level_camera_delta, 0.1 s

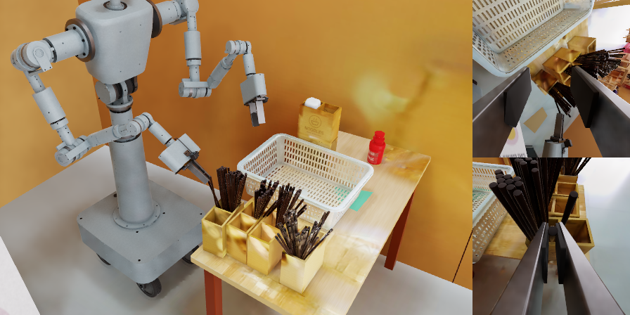R -110 1017 1350, 71 59 -38, -46 -3 -89, 7. L 88 924 1603, 16 77 -62, 38 -62 -68, 46. Base. Camera 1272, 0 56 83, 100 0 0

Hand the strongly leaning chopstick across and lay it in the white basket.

R494474504500500500493 L500500500500500500499 B500500500
